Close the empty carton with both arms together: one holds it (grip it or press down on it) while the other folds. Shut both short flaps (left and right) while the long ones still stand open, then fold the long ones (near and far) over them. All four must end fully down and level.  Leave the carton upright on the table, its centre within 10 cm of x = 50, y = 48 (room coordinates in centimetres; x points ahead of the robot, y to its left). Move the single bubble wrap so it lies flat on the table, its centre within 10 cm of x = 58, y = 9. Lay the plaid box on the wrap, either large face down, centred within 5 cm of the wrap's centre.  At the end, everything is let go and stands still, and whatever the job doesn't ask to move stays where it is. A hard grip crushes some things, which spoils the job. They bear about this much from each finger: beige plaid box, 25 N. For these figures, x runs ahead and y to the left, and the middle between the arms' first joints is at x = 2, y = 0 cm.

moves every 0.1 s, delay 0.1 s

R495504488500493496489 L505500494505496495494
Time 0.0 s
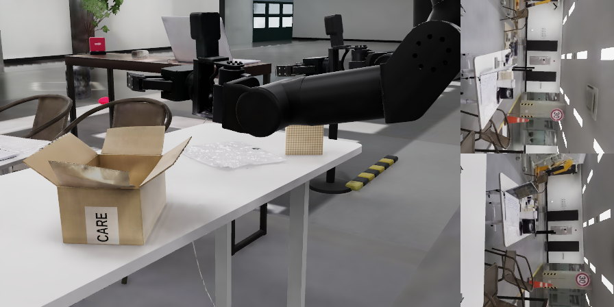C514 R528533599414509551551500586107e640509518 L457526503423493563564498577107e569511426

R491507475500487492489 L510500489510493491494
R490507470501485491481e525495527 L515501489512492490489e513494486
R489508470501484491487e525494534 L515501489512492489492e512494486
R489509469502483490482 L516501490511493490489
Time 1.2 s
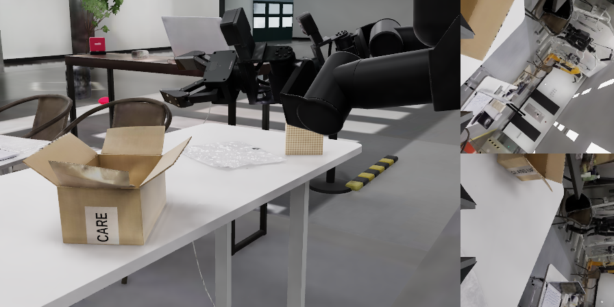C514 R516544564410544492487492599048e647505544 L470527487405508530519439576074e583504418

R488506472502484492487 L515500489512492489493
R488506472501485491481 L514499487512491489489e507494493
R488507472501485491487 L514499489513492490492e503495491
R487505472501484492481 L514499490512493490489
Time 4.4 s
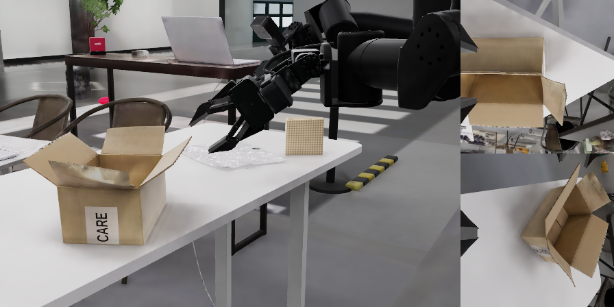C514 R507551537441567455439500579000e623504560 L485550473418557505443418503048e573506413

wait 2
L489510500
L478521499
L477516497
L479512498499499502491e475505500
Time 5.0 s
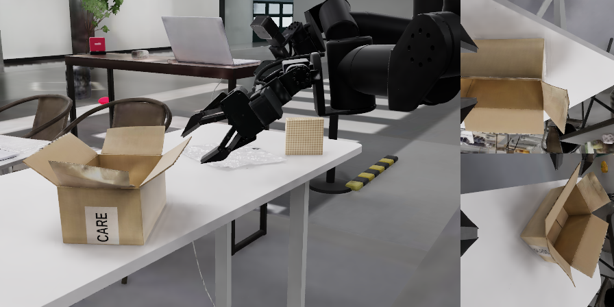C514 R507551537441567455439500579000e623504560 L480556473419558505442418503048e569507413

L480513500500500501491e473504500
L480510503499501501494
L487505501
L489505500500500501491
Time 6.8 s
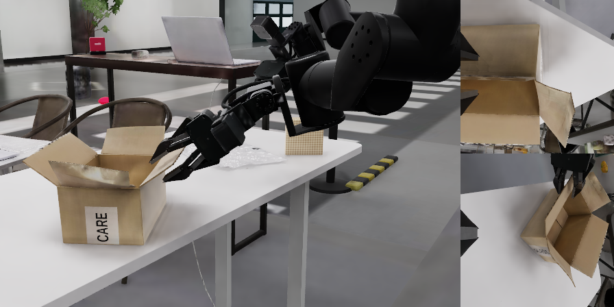C514 R507551537441567455439500579000e623504560 L467565474418557505443418503032e555510415

L500500500500500500468
L500500500500500500480
L501502500
hold
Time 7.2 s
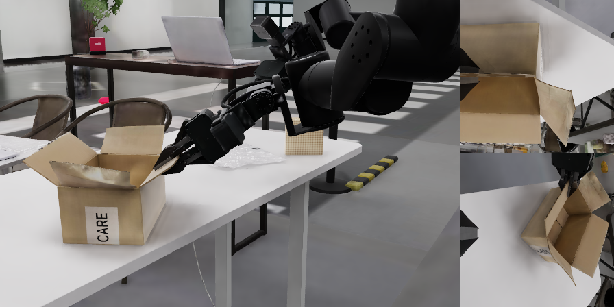C514 R507551537441567455439500579000e623504560 L467565474418556505444417503004e555510415

hold
L501498500
L501495500
L501496501500508500496
L500496502500516501496
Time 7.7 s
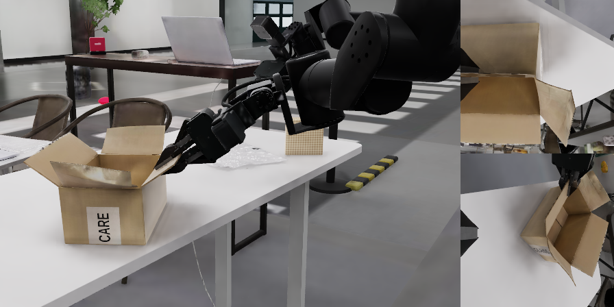C514 R507551537441567455439500579000e623504560 L467564474419558507443418504004e554509413

L499497498499519501496
L498497497500518501496
L498497498500518502496
L498497498499518502496
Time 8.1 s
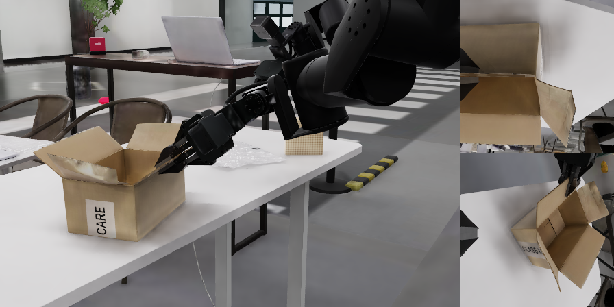C514 R507551537441567455439500579000e623504560 L468564476424557531446418520004e549501398

L498497498499519501496
L498496499499519501496
L498497499499518502496
L498497499500518502496
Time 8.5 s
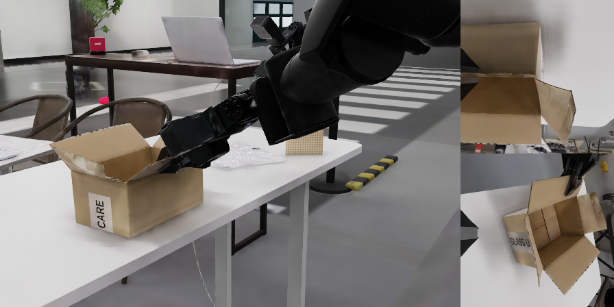C514 R507551537441567455439500579000e623504560 L468564476433557548453418533004e543493388

L497501497499511501496
L496504496499503501496
L499503500e505504502
Le505504502
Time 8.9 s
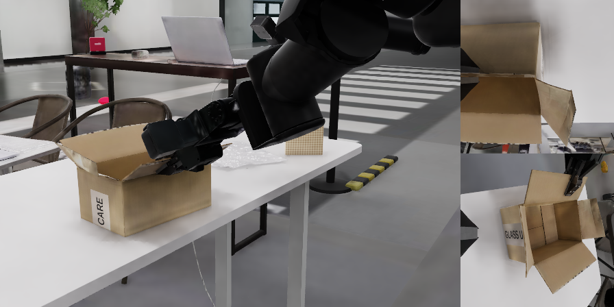C514 R507551537441567455439500579000e623504560 L468565476440557556458418539004e538488385

hold
hold
hold
R490509494
R480519488
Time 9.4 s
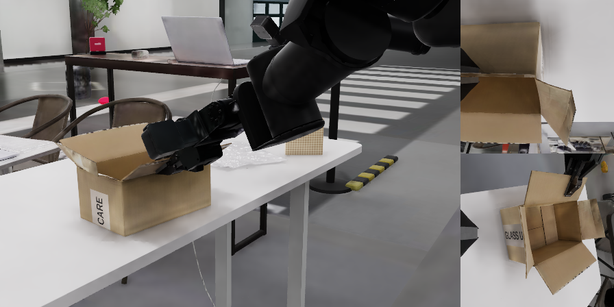C514 R506552537441567455439500579000e622504560 L468565476439556556458417538004e539488385

R475522482499498500500
R483514488
R483513488
R479518485
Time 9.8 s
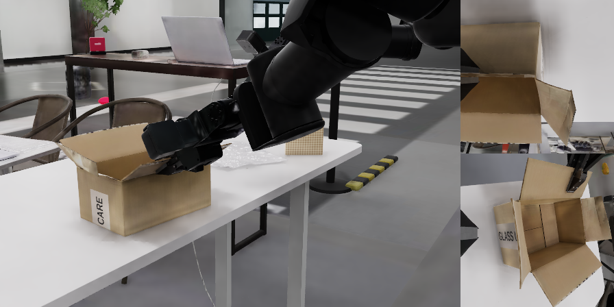C514 R499559532442567454438500579000e614505556 L468565476439556556458417538004e539489385

R476521479
R484513487e480496499
R484503484e481495501
R480499481
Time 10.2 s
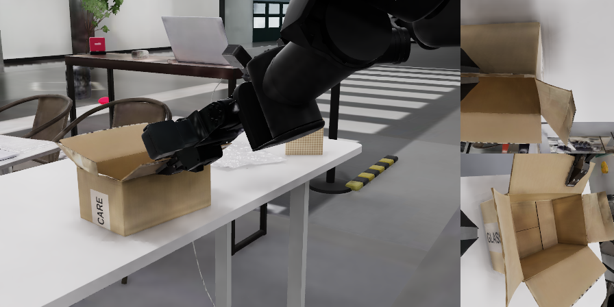C514 R491566526442567454438501579000e606505552 L468565476439556556458417538004e539489385

R478486475
R481475478
R478477478
R475482474e475491497
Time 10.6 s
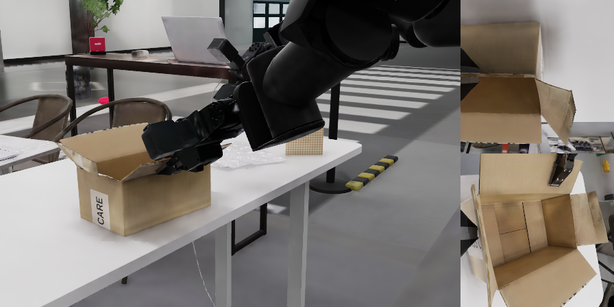C514 R483560517442567454438501579000e598503550 L468565476439556556458417538004e539489385

R485491482e482491504
R487499487
R487506487
R486505483
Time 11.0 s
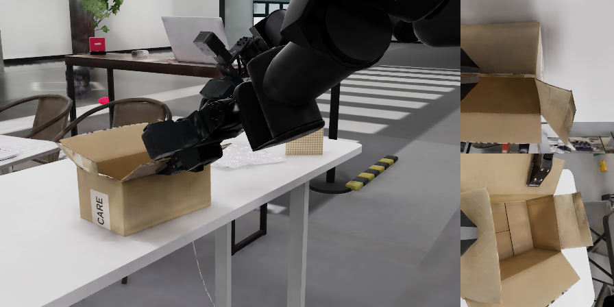C514 R477559510442567454438501579000e591501549 L468565476439556556458417538004e539489385

R490503488
R493504491e488493503
R494506493e489492506
R496507497
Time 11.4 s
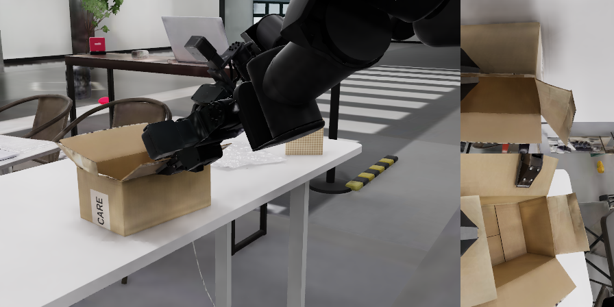C514 R474561506442566453438501579000e587499547 L468565476439556556458417538004e539489385

R496506497
R497503496
R498503497
R498505497
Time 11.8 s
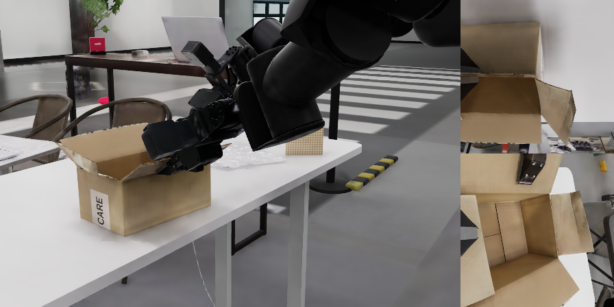C514 R473563505442567454438501579000e584497547 L468565476439556556458417538004e539489385

R498506497
R498504498
R500503499
R501503500
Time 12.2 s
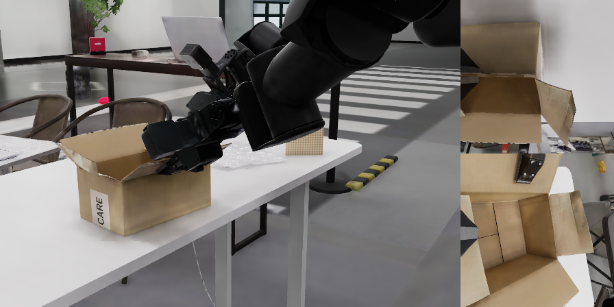C514 R472564504441566453438500578000e582496548 L468565476439556556458417538004e539489385

R501503500
R501503500
R502503500
R502503500
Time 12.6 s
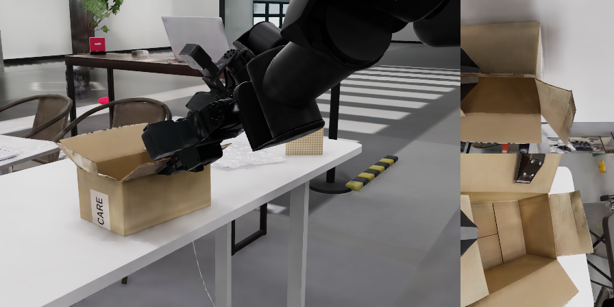C514 R471564504441566453438500578000e581495549 L468565476439556556458417538004e539489385

R502503500
R502503500
R502502500 L500500499500500500515
R502502500 L500500499500500500515
R502503500 L490498488500500500518
R502503500 L480494478501500501510
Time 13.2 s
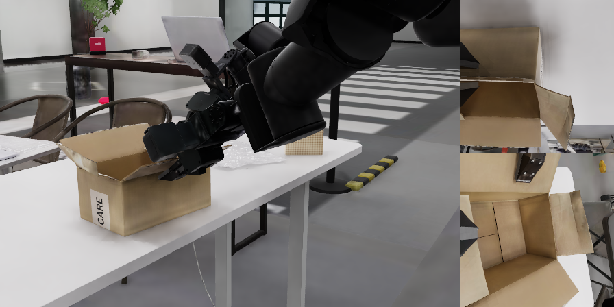C514 R471564504441566454438500578000e581495549 L468566475440558556457418538017e539488384

R501502500 L481493481500500502505
R502502500 L483494481
R502502500 L481493477
R502502500 L474493470
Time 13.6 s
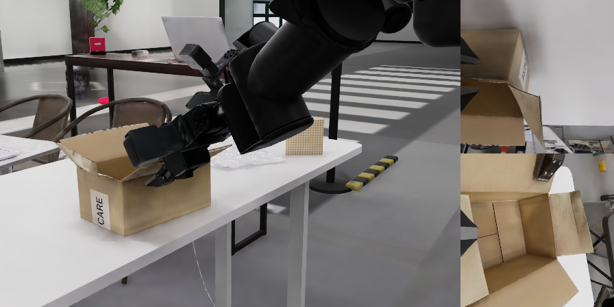C514 R471564504441566454438500578000e581495549 L462565466440558556457418538024e536483381

R502502500 L483494481
R502502500 L482494482e498493496
R502502500 L479494479500500501500e496491496
R502502500 L473493472
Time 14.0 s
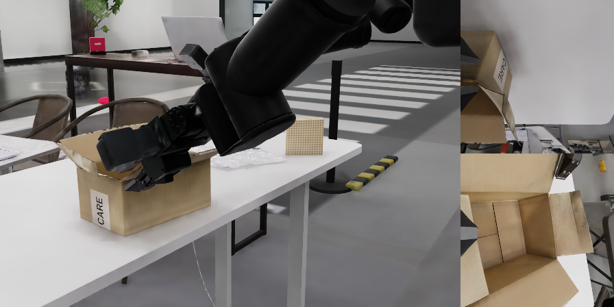C514 R471564504441566454438500578000e581495549 L455564457440558556457418538024e533478379

R502502500 L468495484497500498483
R502502500 L462499493494499495483
R502502500 L459495501495499496489
R502502500 L463496512495500496491
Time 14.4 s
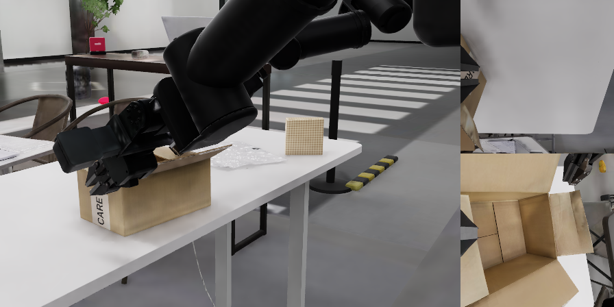C514 R471564504441566454438500578000e581495549 L442565449444566550450425543006e526477381

R502502500 L465497522495500496494
R502502500 L467495527496500497500
R502502500 L471493532497501497500
R502502500 L475492536497501496500
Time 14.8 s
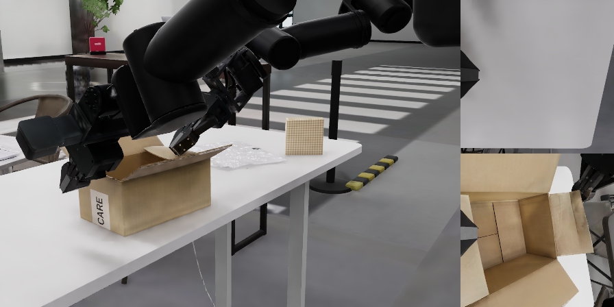C514 R471564504441566454438500578000e581495549 L432567455449574544444433549000e519481388

R502502500 L481491529e490514523
R502502500 L497484526e500509509
R502502500 L512480525
R502502500 L519476529
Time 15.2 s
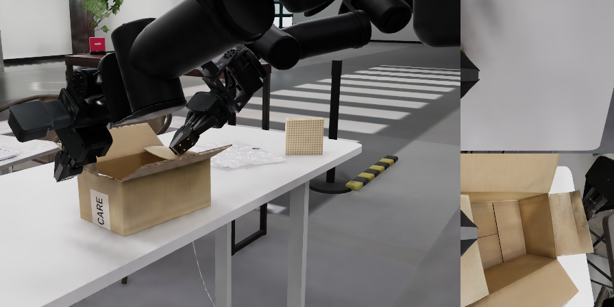C514 R471564504441566454438500578000e581495549 L429564465452577541442437551000e516485394

R502502500 L521477529
R502502500 L525484532
R502502500 L525490532
R502502500 L517494522
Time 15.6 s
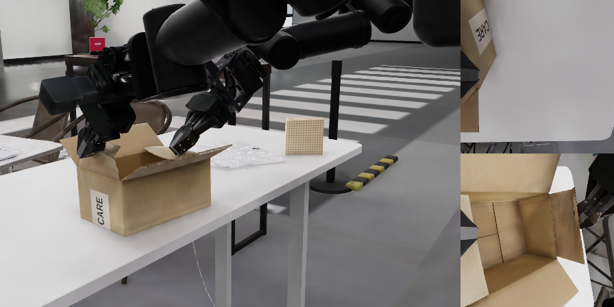C514 R471564504441566454438500578000e581495549 L436557474451577541442436551000e518486394

R501502501 L513501519
R501502501 L512507518
R501502500 L514509519
R501502501 L509509513
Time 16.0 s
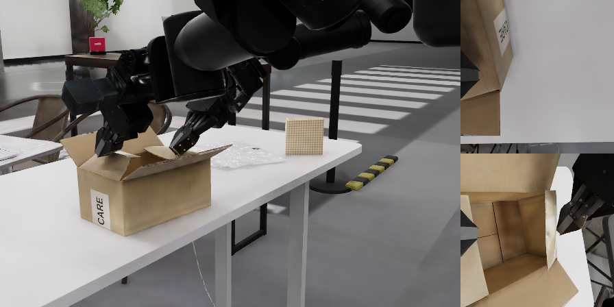C514 R471564504441566454438500578000e581495549 L442559481451577542443436551000e520490396

R501502501 L504510508e506510508
R501502501 L502509505e505509508
R501502501 L501507504
R501502500 L500504503
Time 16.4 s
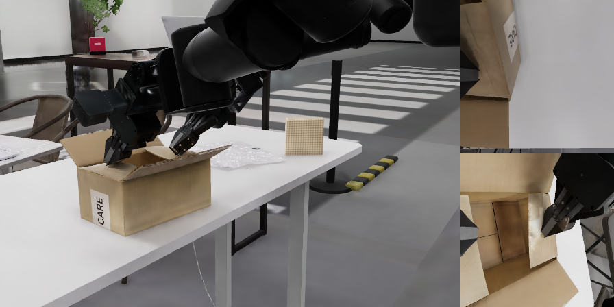C514 R471564504441566454438500578000e581495549 L444564483452577542442436551000e522493399

R501502500 L499504503
R501502501 L498505503
R501502501 L498505503
R501502501 L500504502
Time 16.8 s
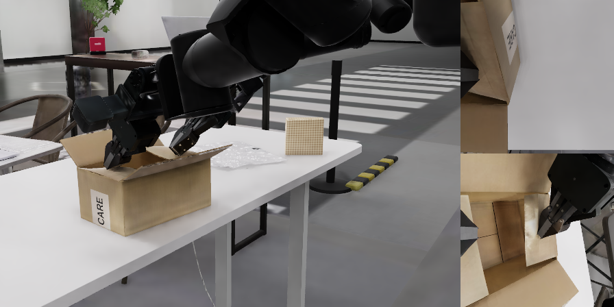C514 R471564504441566454438500578000e581495549 L444566484451576543443435550000e522494400

R501502501 L501504501
R501502500 L502503501
R501502501 L503503500
R501502501 L503503500
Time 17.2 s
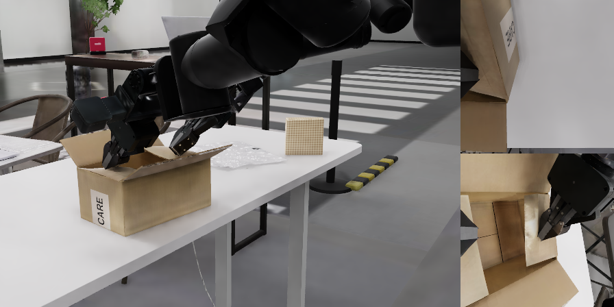C514 R471564504441566454438500578000e581495549 L443566484451576543443435550000e521495402

R501502500 L503503500
R501502501 L503503500
R501502501 L503503500
R501502500 L503503500
R501502501 L502489507494500493525
R501502501 L500474514490500488525
R501502501 L493468528490501489540
R501502501 L485467535491501491530
R501502501 L483470539492500491540
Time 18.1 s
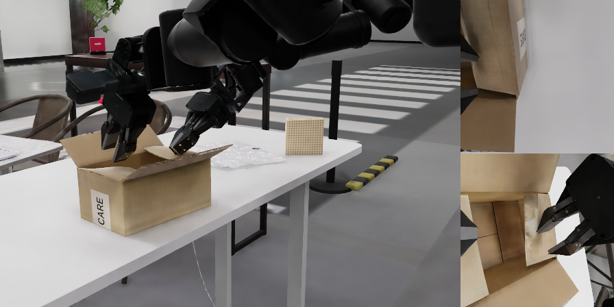C514 R472564504441566453438500578000e581495549 L444560489466589529433455559036e514494409

R501502501 L482472538493500491531
R501502501 L486479529496500495519
R501502501 L480488526496501496512
R501502501 L477499526493501492507
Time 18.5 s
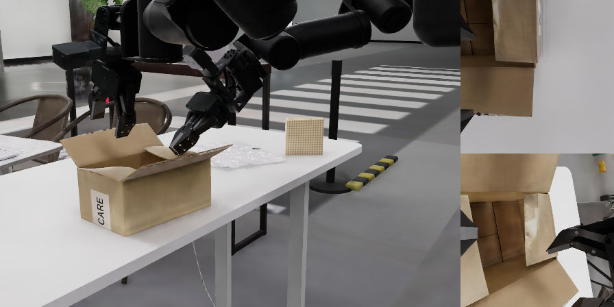C514 R472564504441566453438500578000e581495549 L439554501480596518428473564074e503492428

R501502501 L475497527494500493505
R501502501 L483507519495500495500
R501502501 L491523510495500495500
R501502501 L496522506496500496500
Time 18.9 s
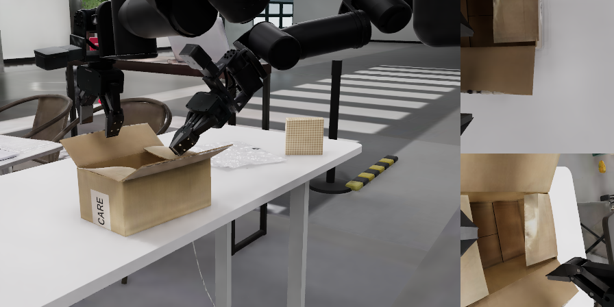C514 R472564504441566453438500578000e581495549 L433558507490599509426486566079e498488443

R501502501 L502514500497500497500
R501502501 L507511495498500498500
R501502501 L511495490499500499478
R501502501 L513477489500500500478
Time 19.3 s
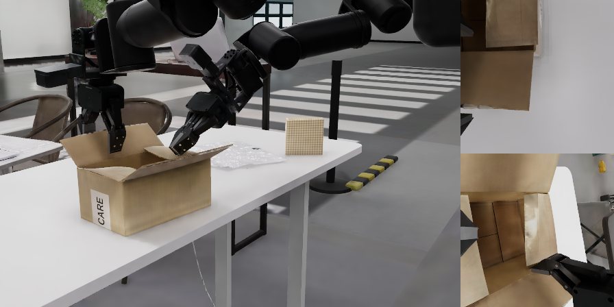C514 R472564504441566453438500578000e581495549 L435564505495600504425494566076e498487447

R501502501 L512471487504500504462
R501502501 L514476484506500507473
R501502501 L520487478504500506476e506501450
R501502501 L524496476503500503488e506497454
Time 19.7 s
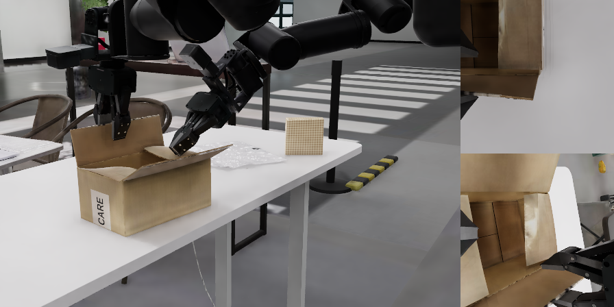C514 R472564504441566453438500578000e581495549 L442555500491599509425487565036e501490432

R501502501 L521502477500501502492
R501502501 L518504480
R501502501 L498497492501501501482
R501502501 L480491502501501501483
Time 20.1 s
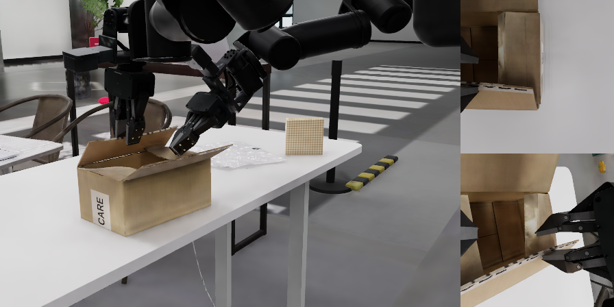C514 R472564504441566453438500578000e581495549 L450556492490599510426486565024e503490420

R501502501 L476499505501499502479
R501502501 L484510506501499502488e492495510
R501502501 L494512504e494495505
R501502501 L495509501
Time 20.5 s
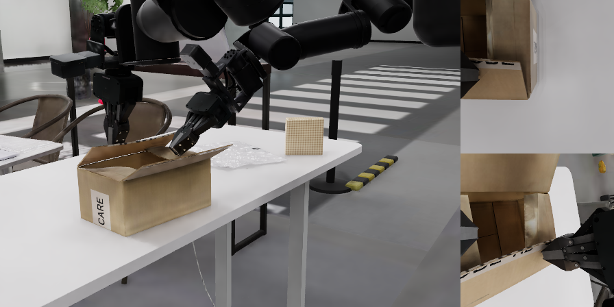C514 R472564504441566453438500578000e581495549 L444558493489599510426485565000e501489423

R501502501 L496509500
R501502501 L499510501
R501502501 L500509502
R501502501 L500507501
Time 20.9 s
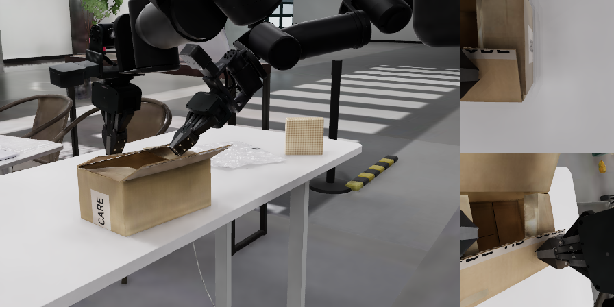C514 R472564504441566453438500578000e581495549 L443562493488599510425485565000e501489424

R501502501 L500504502
R501502501 L499504502
R501502501 L499505502
R501502501 L499506502
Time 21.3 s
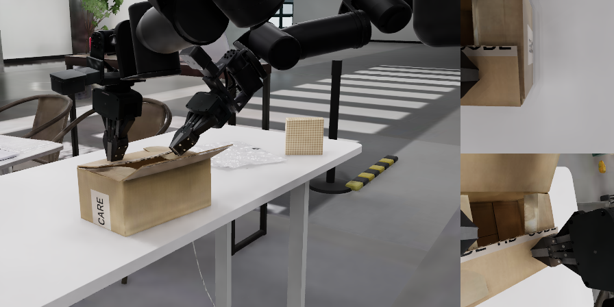C514 R472564504441566453438500578000e581495549 L443565492489599510425485565000e501489424

R501502501 L499504502
R501502501 L499503502e497497500
R501502501 L500503501e497497500
R501502501 L501502500
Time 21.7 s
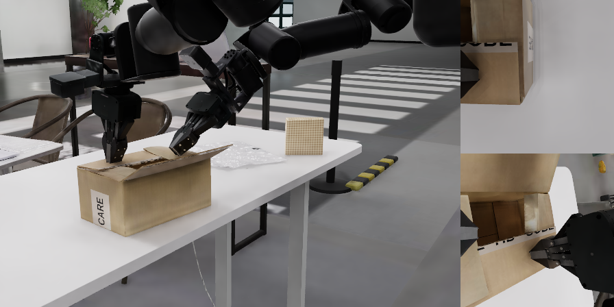C514 R472564504441566453438500578000e581495549 L443566493488599510425484565000e501489425

R501502501 L501502500
R501502501 L501502499
R501502501 L501502499
R501502501 L501502500
R501502501 L501502500
R512495508 L501502499
R523487515 L501502499
R523482518 L501501500
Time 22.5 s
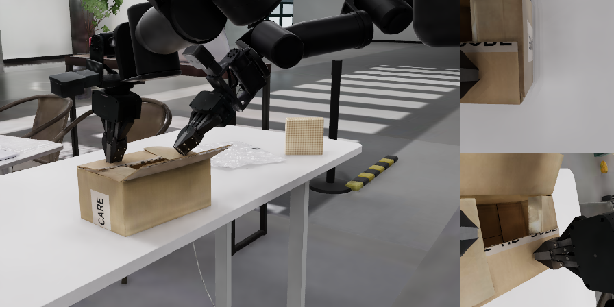C514 R475564506443568454438501578000e584496551 L443566493488599510426484565000e501489425

R524487513
R529494511
R532500511e530501521
R528502498500505501500e528506510
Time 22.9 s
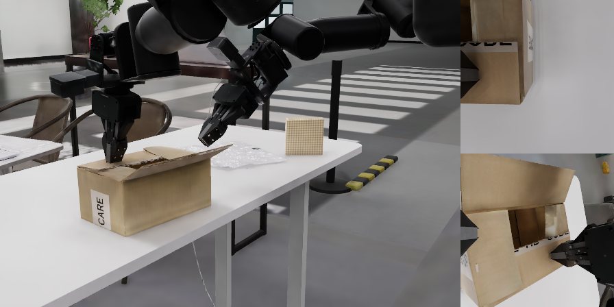C514 R489561513442568454438501579000e598499560 L443566493488599510426484565000e501489425

R526505485500509501500
R527505475498508501500
R523507475499509501500
R520509472499511501500
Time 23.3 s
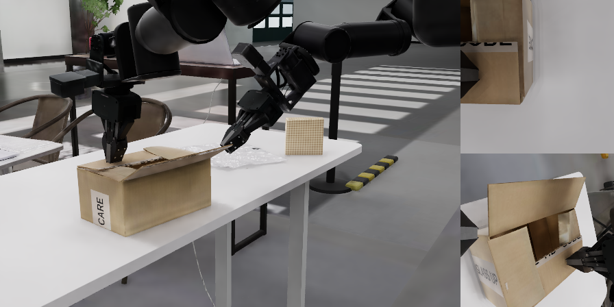C514 R498565508437568462448499586000e607502559 L443566493488599510426484565000e501489425

R517507469498510501500
R501507469498505500500
R485508470
R478507471
